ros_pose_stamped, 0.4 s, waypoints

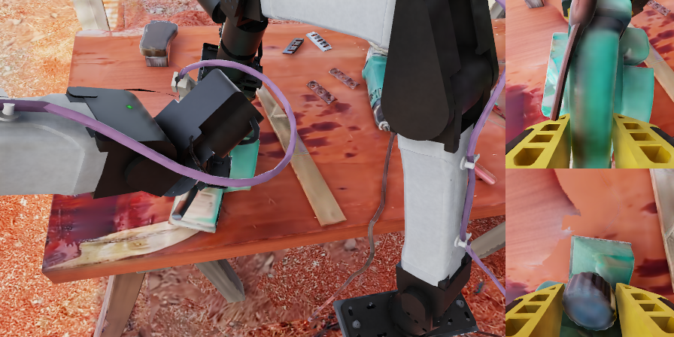R 408 -82 104, 25 13 -96, -18 -97 -17, 46. L 249 -26 137, 65 -21 -73, -30 -95 1, 32. Camera -81 2 556, 56 -19 -80, -19 -98 10
right_pose: {position: {x: 0.4083, y: -0.0825, z: 0.1045}, orientation: {x: -0.985, y: 0.098, z: -0.119, w: 0.076}}
right_gripper: {position: 0.0459}
left_pose: {position: {x: 0.2486, y: -0.0257, z: 0.1368}, orientation: {x: 0.919, y: -0.138, z: 0.363, w: 0.061}}
left_gripper: {position: 0.0319}

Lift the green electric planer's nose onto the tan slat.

right_pose: {position: {x: 0.4047, y: -0.1133, z: 0.1188}, orientation: {x: -0.964, y: 0.222, z: -0.125, w: 0.072}}
right_gripper: {position: 0.0000}
left_pose: {position: {x: 0.2709, y: -0.0433, z: 0.1831}, orientation: {x: 0.891, y: -0.206, z: 0.383, w: 0.127}}
left_gripper: {position: 0.0000}
